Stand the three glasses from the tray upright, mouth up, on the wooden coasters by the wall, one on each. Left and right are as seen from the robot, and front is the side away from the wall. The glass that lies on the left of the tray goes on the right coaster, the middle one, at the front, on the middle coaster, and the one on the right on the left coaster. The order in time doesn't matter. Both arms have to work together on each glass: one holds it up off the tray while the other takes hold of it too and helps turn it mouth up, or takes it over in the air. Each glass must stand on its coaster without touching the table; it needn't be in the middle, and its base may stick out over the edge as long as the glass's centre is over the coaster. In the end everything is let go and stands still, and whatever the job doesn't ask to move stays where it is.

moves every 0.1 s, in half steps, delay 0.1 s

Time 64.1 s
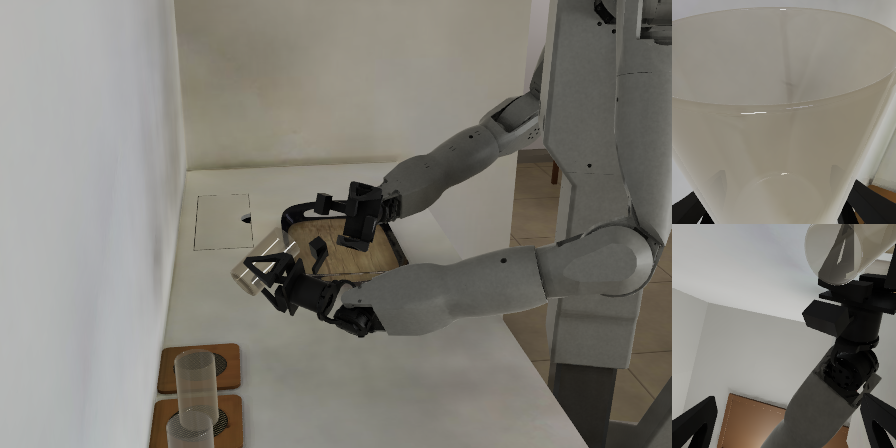C522 R504644605468478408480597483089e613624703 L458656573411483541511582556065e609632537 E500547

L462530495531480482490
R497498505 L463530497531480482490
R499500504 L463530499532482484490
L462532501532484484490
L461532499531484482490
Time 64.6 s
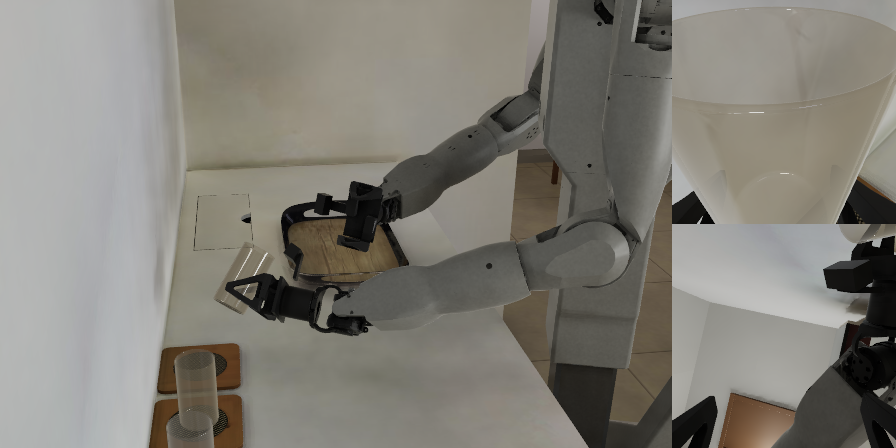C522 R505644604469477408480597483089e612624704 L449665570403490521510562578065e604633550 E500547

L461530499533482482490
L464530501534482484490
L464528505532482484490
L464530505532484484490
L464530503532484484490
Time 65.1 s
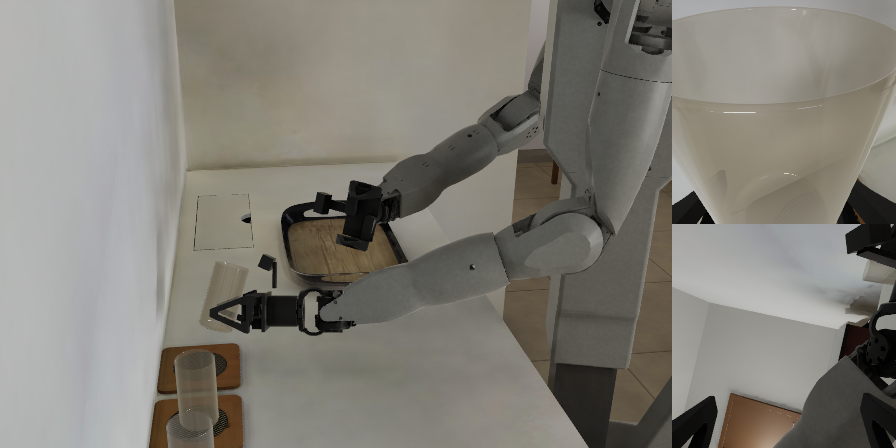C522 R504644604468477408480597483089e612624704 L441674567400502503504537593065e596632562 E500547

L466530502530484484490
L468524504526486487490e461486519
L475516509521490490490e469488508
L478510500515492491490
L483508495513492494490
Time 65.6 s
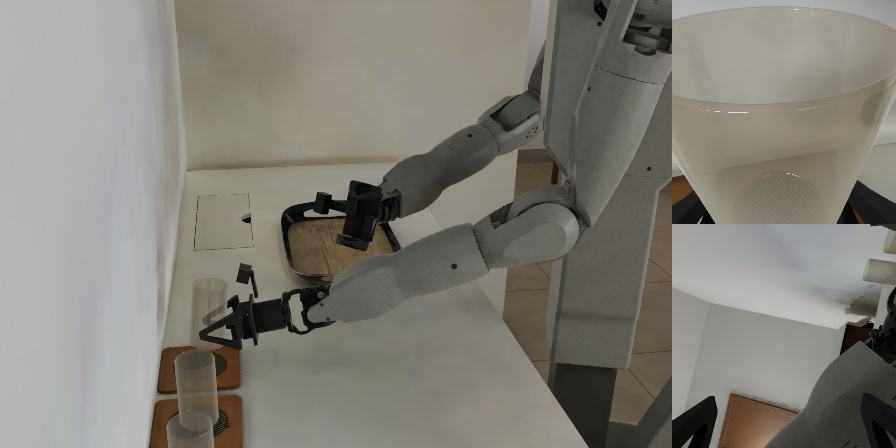C522 R504644604468477408480597483089e612624704 L435683567402517492495515599065e588629569 E500547

L483506495515492495490
L484504503513494495490
L487506508511496494490
L487506508513494494490e486494499
L487506505515492493490e485494497
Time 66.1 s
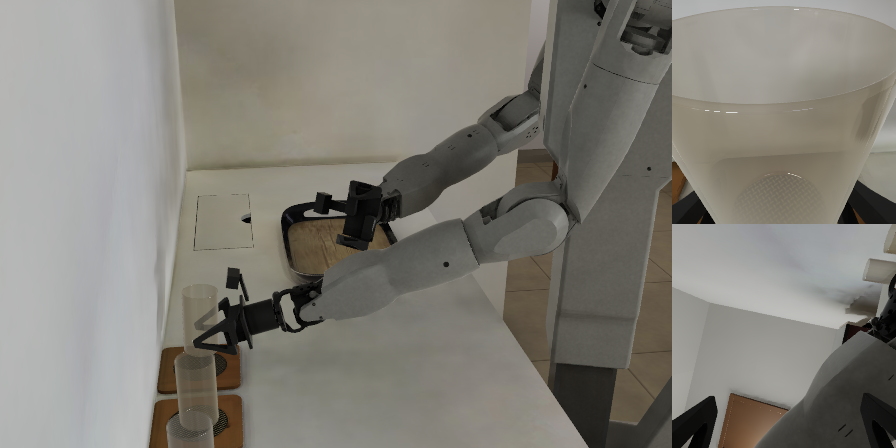C522 R504644604468477408480597483089e612623704 L433686565404524487488505599065e584628572 E500547

L489500498507496497490
Re495494507 L492492499
Re495494507 L496494499
L496494499
L496494499
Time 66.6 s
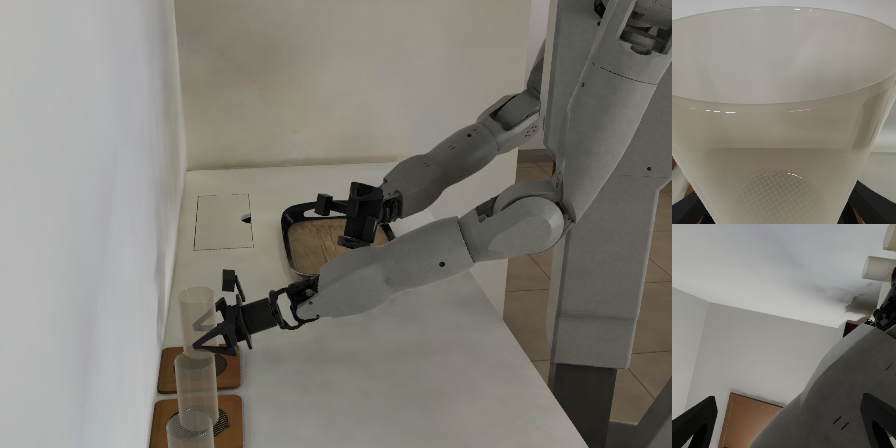C522 R505644604469478408480597483089e611623705 L432687567405527486485500599065e582627572 E500547

L498494498
L498496498
L498496500
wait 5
L500508500
L500518500
L500526500
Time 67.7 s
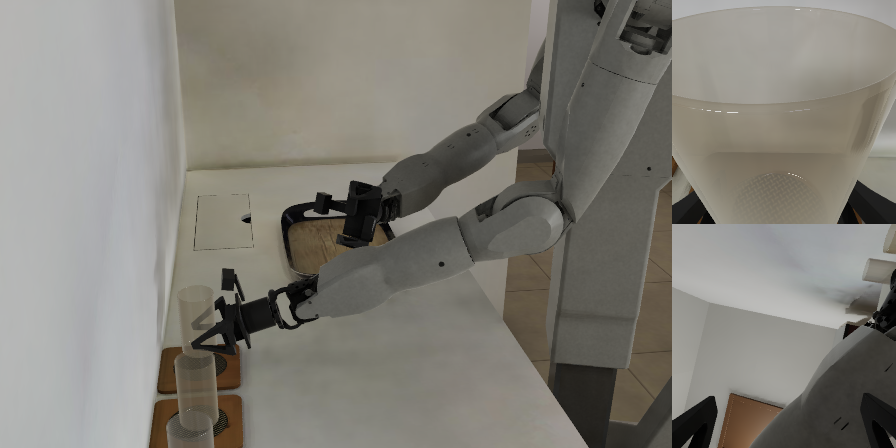C522 R504644604468477408480597483089e611623705 L431687566404526486485500599065e582627571 E500547

L502534500
L502530498
L500524498
L500518500e489496486
L500510500e493498485
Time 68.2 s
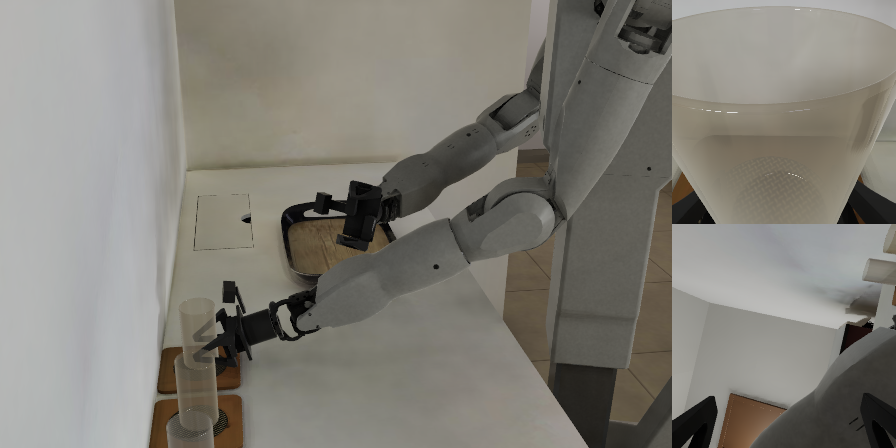C522 R504644604468477408480597483089e611623705 L432693566405527485485500599065e578625571 E500547

L501506494500500500526
L501504494500500500526
L502504498500500498521
L504506499
L506510499
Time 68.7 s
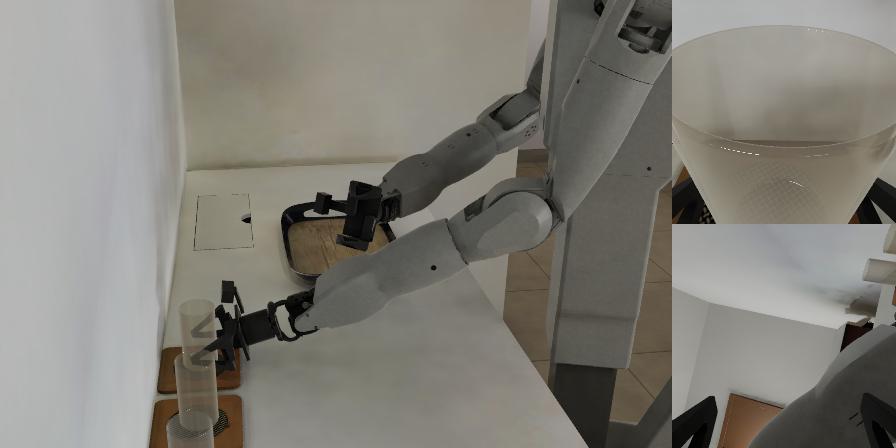C522 R504644604468477408480597483089e611623705 L431693566404525486485499599089e578625570 E500547

L504508499
L502504500
L514498501
L527496505
L552490509
L575494510
L574498513
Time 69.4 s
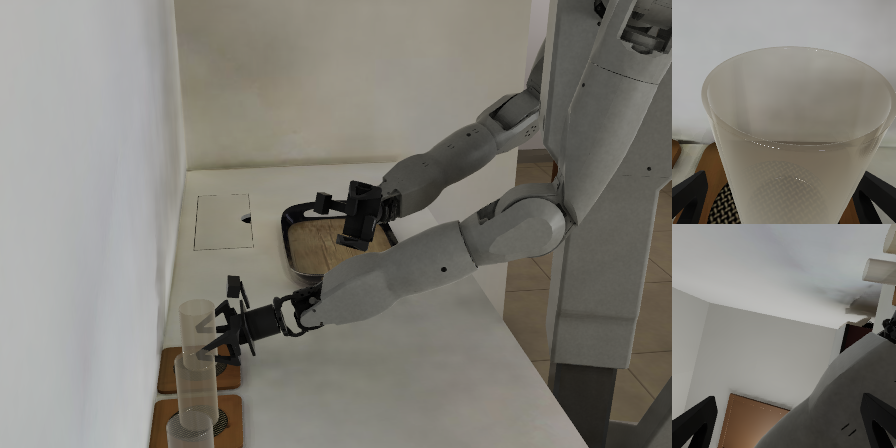C522 R504644604468477408480597483089e611623705 L435689566404525485485499599089e585628569 E500547

L570496513e580524483
L559486511e571518477
L547472510
L538478499
L532486496
